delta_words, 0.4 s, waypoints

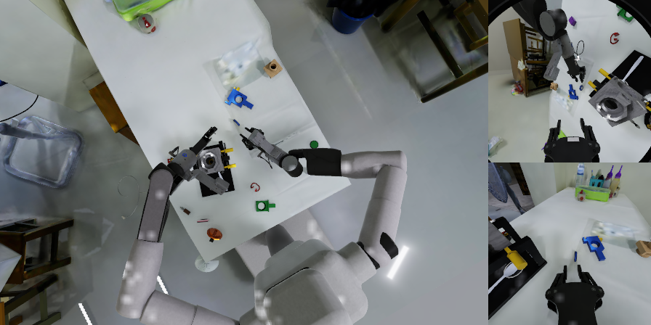R -3 1258 188, -66 52 54, 63 -1 78, 26. L -122 1057 149, 37 73 57, -52 68 -52, 50. Camera 1318, -1 100 5, 100 1 0

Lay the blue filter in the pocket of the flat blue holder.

R left 1 down 13 away 16 cw 6 tipleft 2 open 1 L away 12 tipaway 2 ccw 4 tipright 6
